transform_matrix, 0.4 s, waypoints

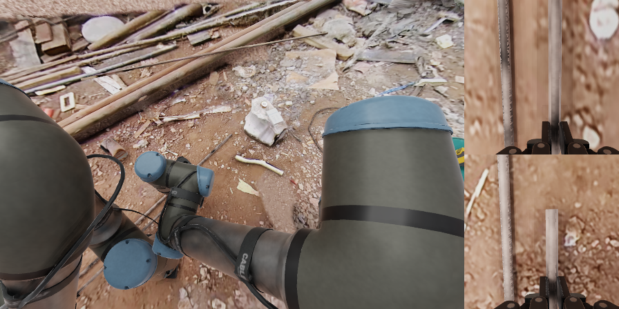R 227 230 40, 0 -1 -100, -65 -76 0, 12. L -129 535 41, 0 0 -100, -65 -76 0, 12. Camera 80 9 776, 40 3 -92, 4 -100 -2
right matrix: 0.757 -0.654 0.000 0.227 -0.654 -0.757 -0.005 0.230 0.004 0.004 -1.000 0.040; gripper: 0.012
left matrix: 0.757 -0.653 0.000 -0.129 -0.653 -0.757 -0.002 0.535 0.001 0.001 -1.000 0.041; gripper: 0.012

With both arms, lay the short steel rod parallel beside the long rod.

right matrix: 0.756 -0.654 0.001 0.228 -0.654 -0.756 -0.004 0.232 0.003 0.002 -1.000 0.025; gripper: 0.000
left matrix: 0.757 -0.653 -0.001 -0.126 -0.653 -0.757 0.000 0.539 0.000 0.000 -1.000 0.026; gripper: 0.000
